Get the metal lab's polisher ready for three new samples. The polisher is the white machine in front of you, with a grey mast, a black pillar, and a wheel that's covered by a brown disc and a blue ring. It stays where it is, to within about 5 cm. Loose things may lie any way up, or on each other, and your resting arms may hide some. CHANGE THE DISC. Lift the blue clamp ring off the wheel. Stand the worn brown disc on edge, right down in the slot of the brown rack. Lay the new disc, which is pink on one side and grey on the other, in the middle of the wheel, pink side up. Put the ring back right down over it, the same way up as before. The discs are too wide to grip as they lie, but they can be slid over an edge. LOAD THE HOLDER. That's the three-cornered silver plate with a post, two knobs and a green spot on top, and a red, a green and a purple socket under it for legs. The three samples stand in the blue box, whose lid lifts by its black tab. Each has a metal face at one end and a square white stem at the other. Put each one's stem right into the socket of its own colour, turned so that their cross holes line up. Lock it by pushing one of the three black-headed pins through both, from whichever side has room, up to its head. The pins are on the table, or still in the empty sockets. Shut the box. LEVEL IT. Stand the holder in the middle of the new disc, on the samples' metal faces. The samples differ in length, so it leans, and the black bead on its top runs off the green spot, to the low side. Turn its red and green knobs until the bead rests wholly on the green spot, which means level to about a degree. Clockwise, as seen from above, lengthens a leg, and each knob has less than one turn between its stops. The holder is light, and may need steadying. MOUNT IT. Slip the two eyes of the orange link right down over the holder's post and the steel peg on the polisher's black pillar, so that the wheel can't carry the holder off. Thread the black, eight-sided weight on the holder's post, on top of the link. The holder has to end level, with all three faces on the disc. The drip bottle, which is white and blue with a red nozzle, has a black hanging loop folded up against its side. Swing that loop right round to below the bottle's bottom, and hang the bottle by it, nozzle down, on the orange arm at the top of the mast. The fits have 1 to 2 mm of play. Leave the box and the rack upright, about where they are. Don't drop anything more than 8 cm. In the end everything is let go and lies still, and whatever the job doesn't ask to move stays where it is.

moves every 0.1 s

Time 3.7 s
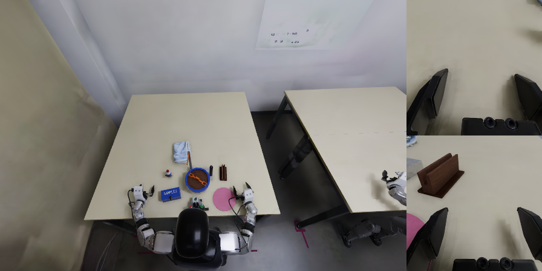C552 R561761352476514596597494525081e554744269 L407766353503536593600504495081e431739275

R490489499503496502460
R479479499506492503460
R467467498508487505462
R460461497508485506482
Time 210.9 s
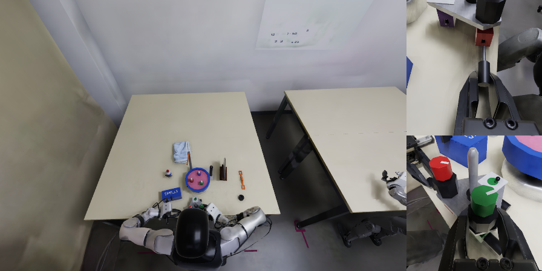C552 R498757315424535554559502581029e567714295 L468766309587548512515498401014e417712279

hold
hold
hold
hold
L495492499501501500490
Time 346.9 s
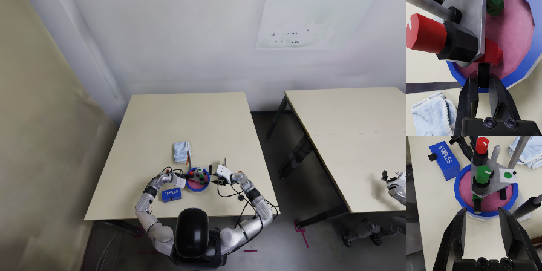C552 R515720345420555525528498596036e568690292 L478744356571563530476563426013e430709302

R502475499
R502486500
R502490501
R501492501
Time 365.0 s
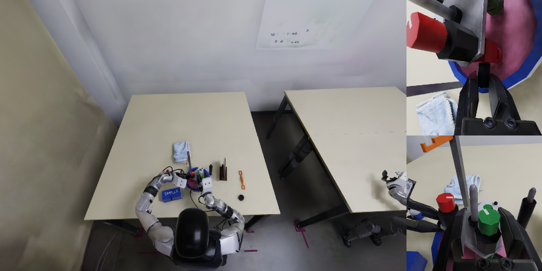C552 R498726354471512595596508528036e547739293 L479743356569565531473564428014e430708303

R505501500500516497500 L497500502
R504501501501508497500 L496500502
R503501501501503497500 L496500502
L497500502
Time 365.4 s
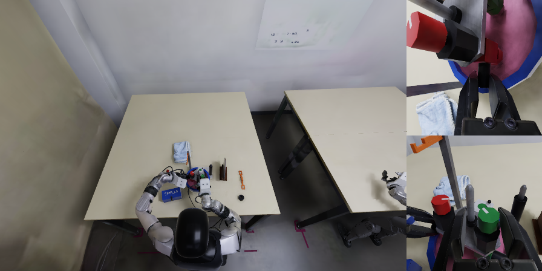C552 R499726353484513598599505516036e542740295 L479743356569565531473564428014e430708303

L496500502
L497500502
L497500502
L496500502
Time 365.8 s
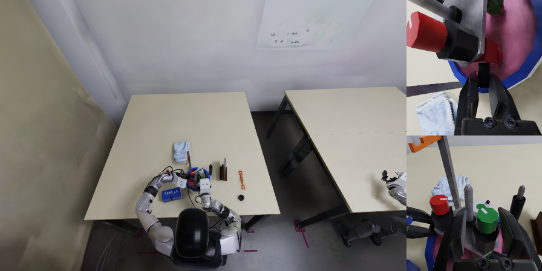C552 R499726354485513598599504515036e542740295 L479743356570565531473564428014e430708303

L496500502
L497500502
L497500501
L497500501
L497500502
L496500502
L496500502
L496500502
L496500502
L496500502
L497500502
L498500501
L497500501
L498500501
L497500502
L497500502
L498500501
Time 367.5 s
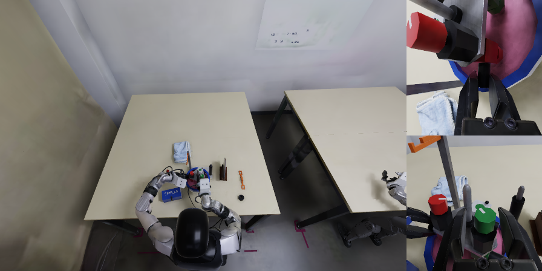C552 R499726354485512598599504515036e542740295 L478743356569565532473564428014e430708302

R500500500500500500464
R500500500500500500464
R500501500500500500478
R500500500500500501479 L498500501
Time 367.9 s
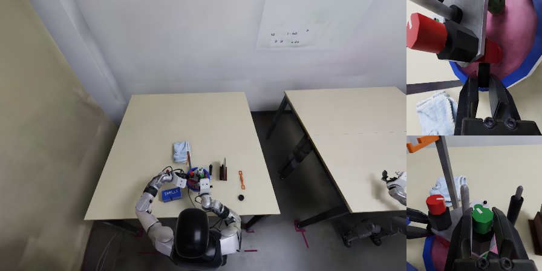C552 R500726354486512598599503514022e542740295 L478743357569565532473564428014e430708302

R500500500500500501479
R500500500500500500479
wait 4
R500500500500499500490
R500500500500498501490
R499500499501490501490
R499500499501483502490 L501500500501500500490
R498500497501478502490
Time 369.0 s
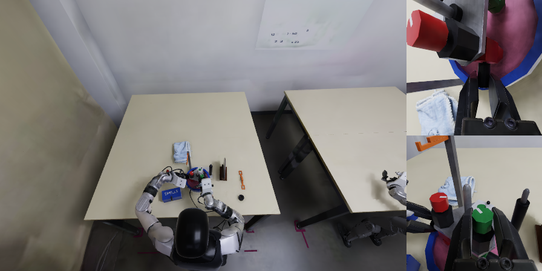C552 R499726354473510596596504527022e547738293 L478743357569565532473564428014e430708302

R498500497501476503490 L501500500502500501490
R498500497501476503490
R499500498501476503490
R499500498501476502490
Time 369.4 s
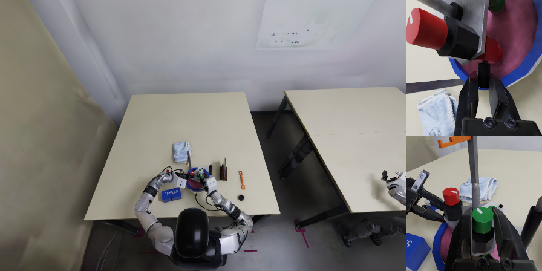C552 R499726353450508586587505550022e556735290 L478743357568565533473564428014e430708302

R499500498501476502490 L500500500502500501490
R500500498501476502490
R501500498501477503490
R502501498501477502490 L501500499501500501490
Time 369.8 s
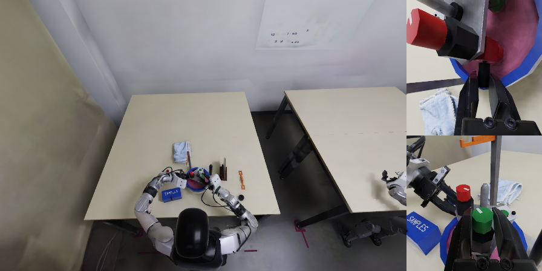C552 R497726352424504565566505575022e560731289 L478743357568565534473565429014e429708302

R502500498501477502490
R502501498501477501490
R503501498502477501490 L501500499501501501490
R503501498502479501490
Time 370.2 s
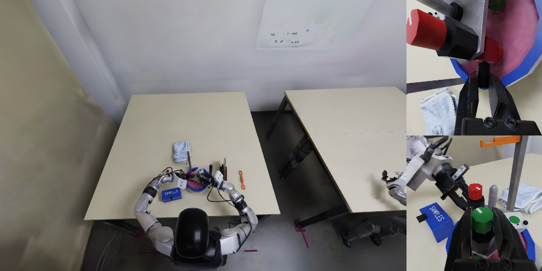C552 R497726351409501541541504591022e560729293 L478743357567565535472566430014e429707301

R504501499501481501490
R504500500500489501490
R504500501500496501490
R503500501
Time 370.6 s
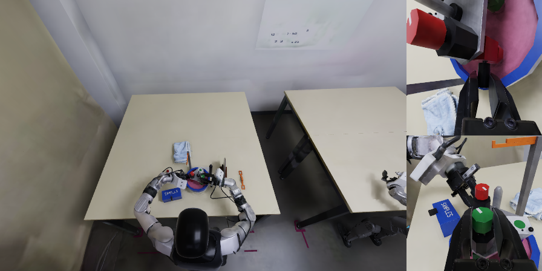C552 R497725350404500528528503596022e558727296 L478743356567565535472566431014e429707301

R503500501
R503500502
R503500502
R503500502
R503500502
R503500502
R503500502
R502500501
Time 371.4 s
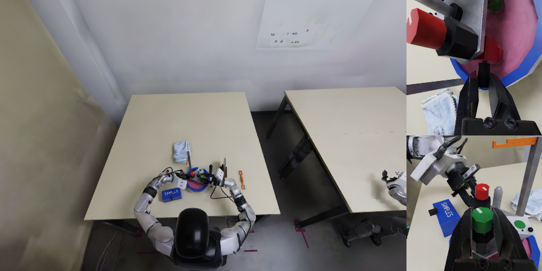C552 R497725350404499528528503596022e558728296 L478743356567565535472566431014e429707301

R502500501
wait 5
L500500500500500501523
L500500500500500501523
L500500500500500500518
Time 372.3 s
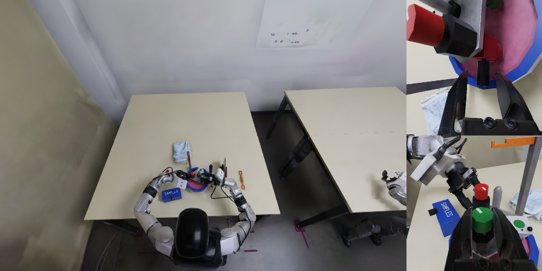C552 R498725350404499528528503596022e558728296 L478743356566566535471566430034e429707302

hold
hold
hold
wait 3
L495498502
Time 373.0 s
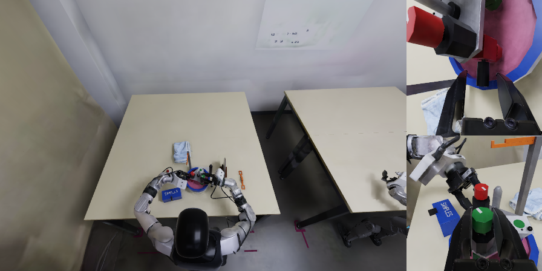C552 R498726351404499529529504596022e558728296 L478743356567566534471566431035e429707301

L489497503
L476490503499500497500
L467483501498500494500
L465475494496499483500
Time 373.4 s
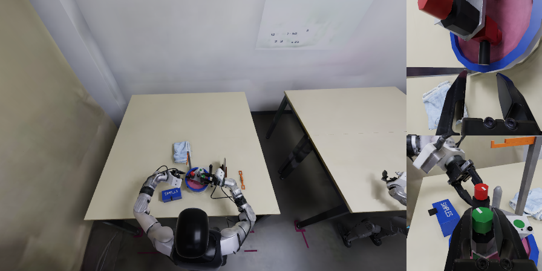C552 R498726351404499529529504596022e558728296 L470740357570564533473566430035e428707301

L468471486493498473500
L477468485490497466500
L483466488489496464500
L495470494484495466500
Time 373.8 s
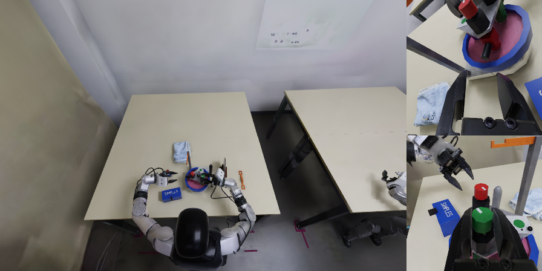C552 R498726351404499529529504596022e558728296 L462731352587539530500561421035e426711298

L504475497480496468500
L520483501473498473500
L531490502469500478500
L537496502469502485500
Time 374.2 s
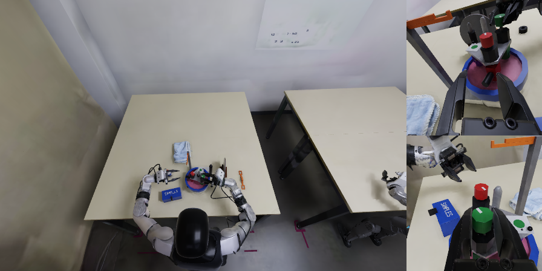C552 R498726351404499529529504596022e558728296 L469724353595518525518532407035e427713298

L539499501471503489500
L531502500477503494500
L523503499483502497500
L514503499490501499500
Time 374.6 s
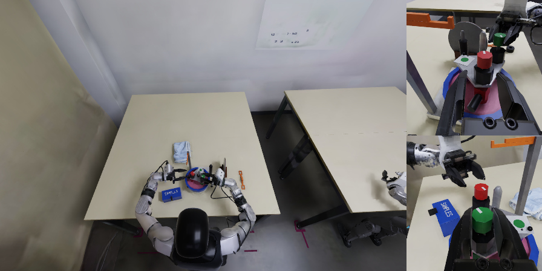C552 R498726351404499529529504596022e558728296 L478724353597516519518507402035e429712301

L510502499494501500500
L509501499495502500500
L509501499495502500500
L507501499496501500500
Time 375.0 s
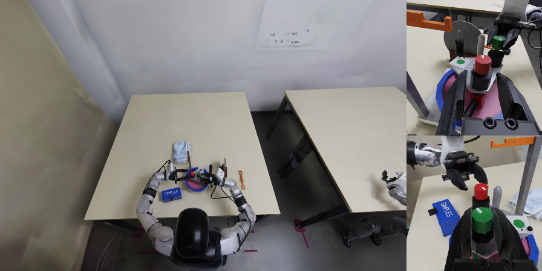C552 R498726351404499529529504596022e558728296 L481725353597517517517502401035e430712302

L503501499
L502500499
hold
hold
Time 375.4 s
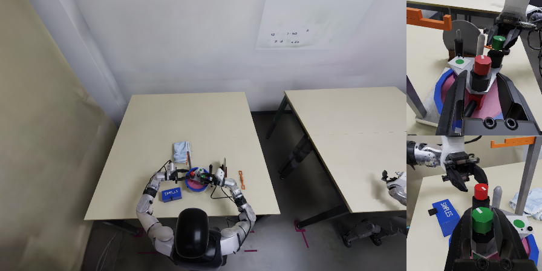C552 R498726351404499529529504596022e558728296 L482725353597517516517501401035e430712302

hold
L505500500499501501500
L510500500498501502500
L514501501498501502500
L516503500499502502500
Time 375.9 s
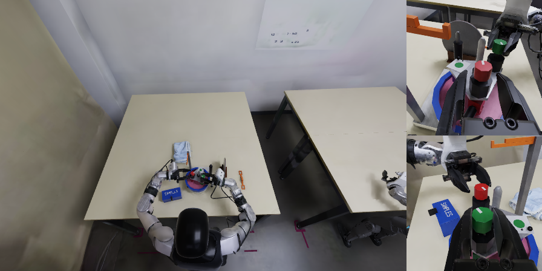C552 R498726351404499529529504596022e558728296 L485724354597518516516499401035e431711303

L515504500
L513504501
L508503501
L505502500
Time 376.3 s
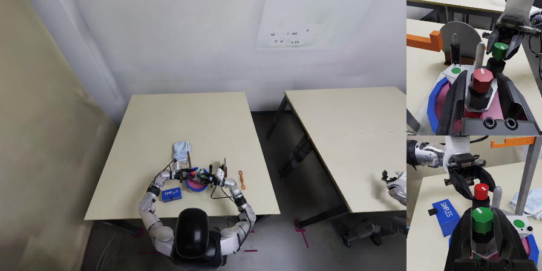C552 R498726351404499529529504596022e558728296 L489725354597519514515499401035e433711304

L501502500
hold
hold
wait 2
L501501500500500501464
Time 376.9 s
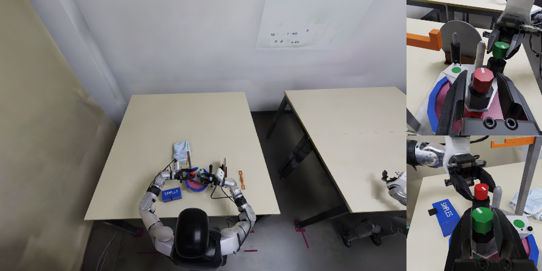C552 R498726351404499529529504596022e558728296 L489725354597519514515499401035e433711304

L501500500500500501464
L501500499500500500478
L501500498500501500479
L501500498500501500479
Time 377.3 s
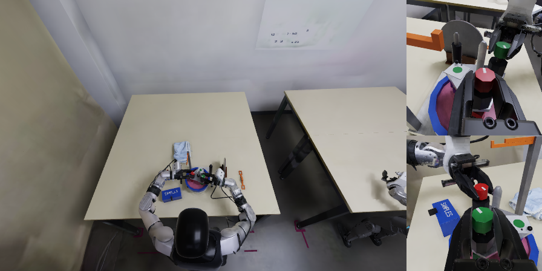C552 R498726351404499529529504596022e558728296 L489726354597520515516500401021e432711304

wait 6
L500500500501493500490
R499500500 L499500501502486500490
R499500500500500499490 L499500501502481499490
R498500500 L499499502502478499490
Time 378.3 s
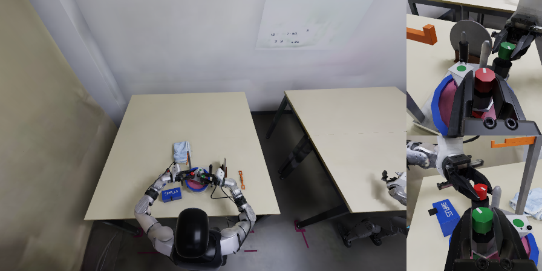C552 R498726350404500529529504596022e558727296 L488726355593520531531502405021e428711300

R498500501 L499499503502477499490
R498500501500500499490 L498499503502477499490
R498500501 L498499502503477498490
R498500501500500498490 L498499502503477498490
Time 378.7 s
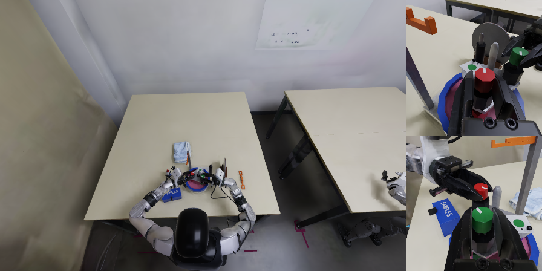C552 R497726351404500528528503596022e558727296 L488726356581518556556504418021e424710295

R498500501 L498499502503477499490
R498500500 L497499501503478499490
R498500500 L497500501503478500490
R498499500500499498490 L497499501503478500490
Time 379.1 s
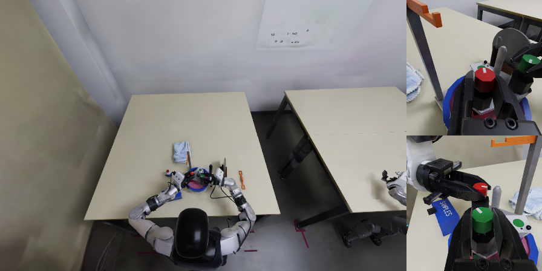C552 R497726351404502529529503596022e558727296 L487725356563515577577505436021e424712294

R497499500 L497500501503477500490
R497500500 L496500500503477500490e509517506
R498499500 L496499500504477500490
R498499500501500499490 L495499501504478500490
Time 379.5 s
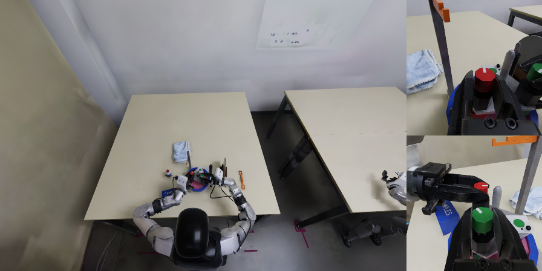C552 R497726351404503528528503596022e558727297 L486725357539512591592506461021e427717297

R497499500 L495499501503478501490
R497499500 L495499500503477501490
R497499500 L496499500503479501490
R497499500501500498490 L496499500503481501490
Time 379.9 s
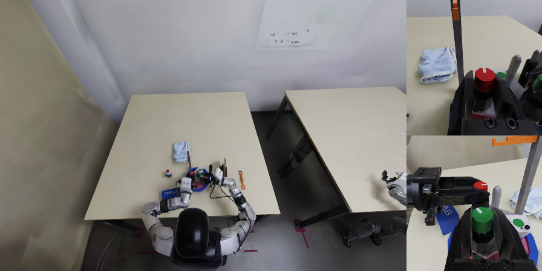C552 R496726351404503529529502596022e558727297 L485725357514510599599506486021e434722301

R497499500 L497499500502489501490
R497499500 L498499500502495502490
R498499500
R498499500
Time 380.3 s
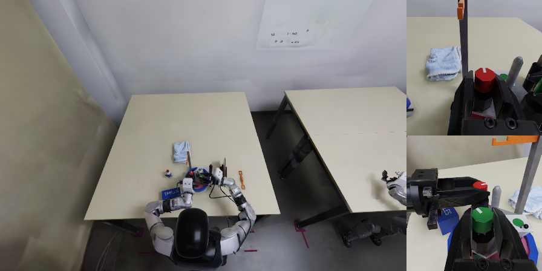C552 R496726351404504529529502596022e558726297 L484725357507510599600506492021e437723302

R498499500
R498499500
R498499500
hold
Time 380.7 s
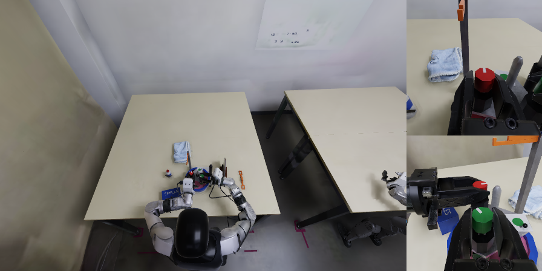C552 R496726351404505529529501596022e558726297 L484725357506509599599507493021e437723302

L500500500500500500515
L500500500500500500515
L500500500500500499513
hold
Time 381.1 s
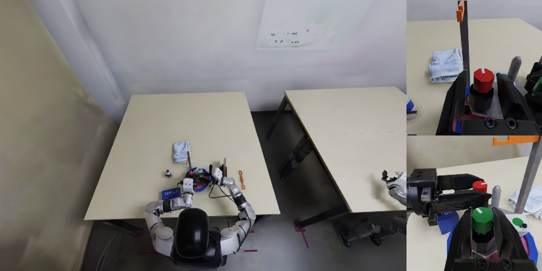C552 R496726351404505529529501596022e558726297 L484725357506508599599509493035e437723302

hold
hold
hold
hold
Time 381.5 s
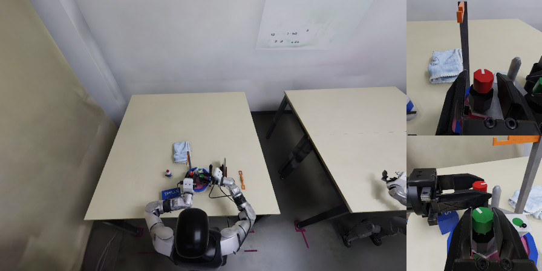C552 R496726351404505529529501596022e558726297 L484725357506508599599508493035e436723302

hold
L501502500499506499500
L501502500498512500500
L501501499498521500500
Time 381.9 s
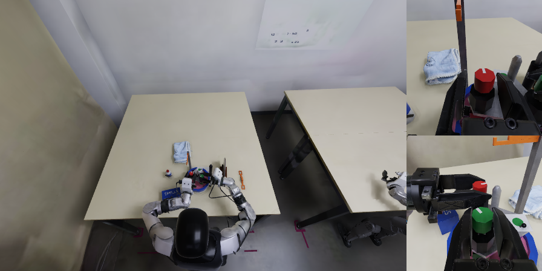C552 R496726351404505529529501596022e558726297 L484725357516509598598509484035e433721300

L504500498497527499500
L504500497497530499500
L506498497497532498500
L504499499497531499500
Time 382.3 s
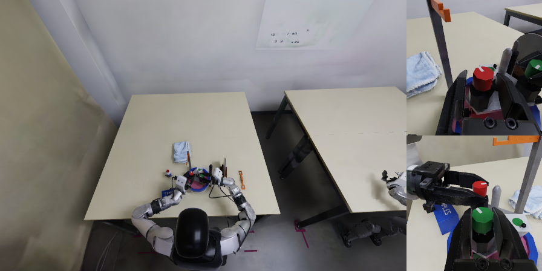C552 R496726351404505529529501596022e558726297 L486726356550512586586508449035e425715294

L503498499497530498500
L500499500497525499500
L498497501498521499500
L497496502499511499500
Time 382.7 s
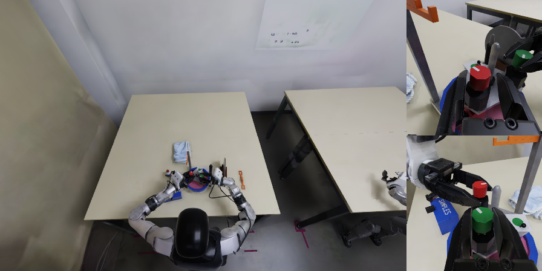C552 R496726351404505529529501596022e558726297 L487726355573515566567505426035e423713293

L496496503500504499500
L498495502
L497495503
L497495503
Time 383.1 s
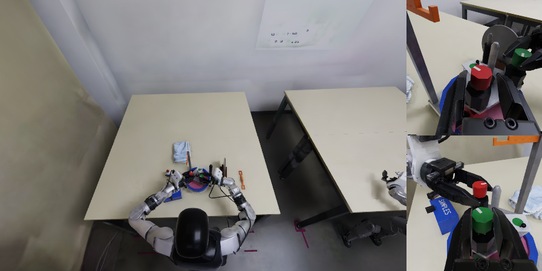C552 R496726351404505529529501596022e558726297 L487727355575515564564504424035e423712293

L497495503
L497495503
L497495503
L497496503
L497497503
L498498502
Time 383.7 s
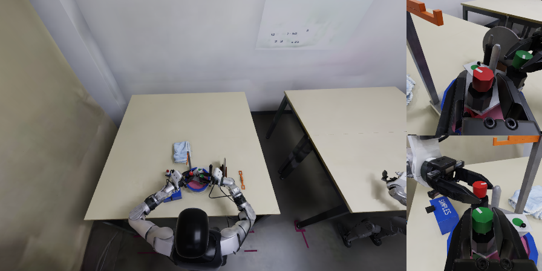C552 R496726351404505529529501596022e558726297 L486726356575514565565504424035e423712293

L499498501
L499498501
L499498501
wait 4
L499499500500499500464
L499500500500499500464
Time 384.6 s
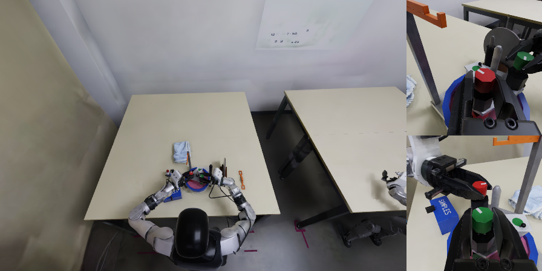C552 R496726351404505529529501596022e558726297 L486725356575514565565504424022e423712293

L500500499500500500478
L501500499500501500479
L501500499500501500479
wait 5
L500500500500499500490
L500500500500498499490
L499500500501490499490
L499500500501484499490
